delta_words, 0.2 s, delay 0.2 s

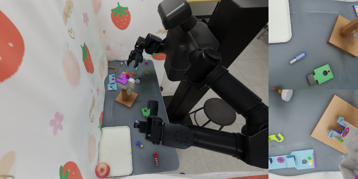R -22 738 738, -34 93 -14, -94 -34 -2, 47. L 41 700 231, -23 89 38, 97 26 -1, 59. Camera 956, 0 83 56, 100 0 0

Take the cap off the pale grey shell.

R left 16 up 34 near 26 tipnear 12 ccw 6 tipright 6 close 1 L right 0 close 1
